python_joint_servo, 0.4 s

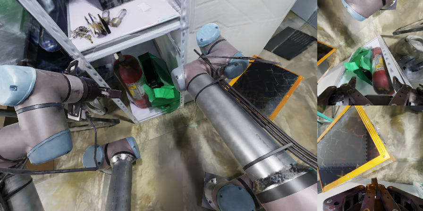R joints -53 -93 -100 -83 67 8, 526 -210 437, 16 -37 -91, -49 78 -40, 0. L joints -60 -34 -115 -96 75 29, 262 230 606, 49 -2 -87, 3 100 -1, 88. Camera 58 -90 1048, 37 23 -90, 26 -96 -14
right.servo_j([-0.918, -1.626, -1.746, -1.450, 1.168, 0.137])
right.gripper.move(0.000)
left.servo_j([-1.050, -0.599, -2.007, -1.669, 1.317, 0.503])
left.gripper.move(0.088)

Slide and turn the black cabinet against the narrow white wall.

right.servo_j([-0.924, -1.626, -1.833, -1.361, 1.167, 0.129])
